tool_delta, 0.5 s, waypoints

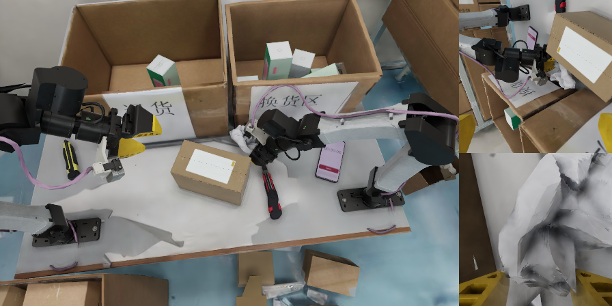R 70 799 391, -51 84 17, 52 14 85, 44. L -188 512 283, 80 60 8, -60 80 0, 93. Camera 865, -2 90 44, 100 2 0

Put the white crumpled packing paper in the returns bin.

R556452382517520497497 L500500500500500500501
